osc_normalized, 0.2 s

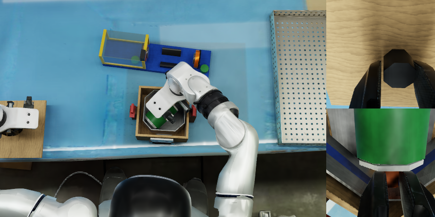R 327 -24 56, -4 5 -100, 67 74 1, 12. L 204 381 73, -1 0 -100, -99 -13 1, 26. Camera 81 -17 955, 24 2 -97, 10 -99 0

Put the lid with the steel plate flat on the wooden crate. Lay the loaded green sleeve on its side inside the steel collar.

[0.002, 0.002, -0.001, 0.000, 0.000, 0.000, 1.00, 0.000, 0.000, 0.000, 0.000, 0.000, 0.000, 1.00]
